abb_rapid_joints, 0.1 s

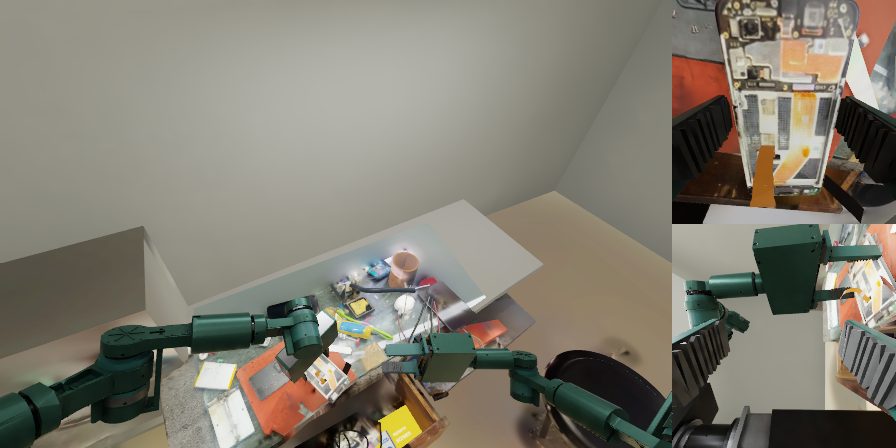R joints -82 70 63 -48 134 74 -42, 378 -119 192, 0 100 0, 1 0 -100, 76. L joints 35 100 -2 -43 -55 66 -121, 423 58 64, 8 -5 -100, 73 -67 9, 74. Torso joints 61. Base. Camera 59 -1 892, 74 0 -68, 0 -100 0
T_ROB_R: MoveAbsJ [-81.6,69.6,63.3,-48.2,133.6,74.5,-42.1], vmax, fine, tool0;
T_ROB_R: g_MoveTo 76.5;
T_ROB_L: MoveAbsJ [35.4,99.7,-2.5,-42.9,-55.4,66.0,-121.5], vmax, fine, tool0;
T_ROB_L: g_MoveTo 73.9;
Set_torso [61.0];
Set_base [0.0,0.0,0.0];

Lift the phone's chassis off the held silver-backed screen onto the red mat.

T_ROB_R: g_MoveTo 75.0;
T_ROB_L: MoveAbsJ [37.2,92.5,-4.1,-56.5,-49.9,64.1,-124.7], vmax, fine, tool0;
T_ROB_L: g_MoveTo 63.1;
Set_base [-0.1,0.1,0.0];
